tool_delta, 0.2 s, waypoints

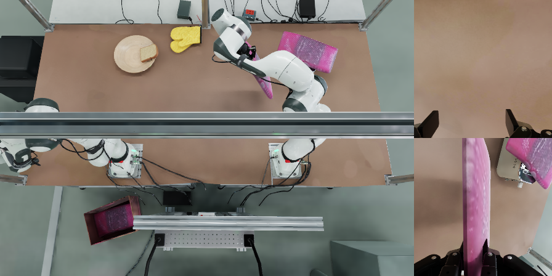R 225 1179 717, 53 84 -13, 85 -51 14, 23. L -964 1477 362, 26 85 45, -96 28 2, 88. Camera 2358, 0 97 25, 100 0 0

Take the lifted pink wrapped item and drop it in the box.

R510457473537498490477 L432460518523508491500
